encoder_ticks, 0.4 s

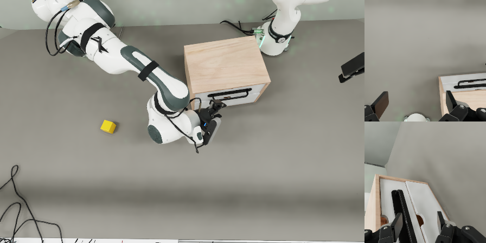R joints 33 63 16 -55 50 117 -31, 474 176 163, -45 73 -51, 51 -27 -82, 57. L joints -1 0 -4 -86 1 82 -9, 524 478 486, -8 2 -100, 5 -100 -3, 88. Camera 797 34 930, -34 -4 -94, 0 100 -4
2425,2759,2235,1427,2616,3374,1692,57,2037,2048,1998,1068,2059,2976,1950,88

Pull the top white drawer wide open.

2424,2754,2240,1413,2623,3381,1682,57,2037,2048,1998,1068,2059,2976,1950,88
